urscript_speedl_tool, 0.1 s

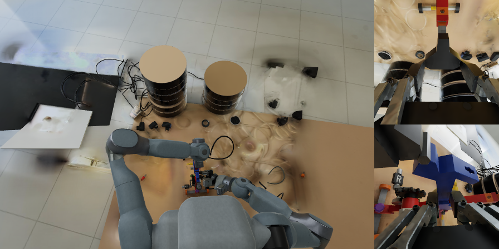R 51 1294 240, -74 57 36, -7 -60 80, 18. L 40 1216 396, -4 91 41, -100 0 -9, 55. Camera 1517, 0 92 40, 100 0 0

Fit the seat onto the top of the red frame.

speedl(in_tool([0.000, 0.000, 0.000, 0.00, 0.00, 0.00]), a=5) # right
rq_move(178) # right
speedl(in_tool([0.000, 0.000, 0.000, 0.00, 0.00, 0.00]), a=5) # left
rq_move(218) # left
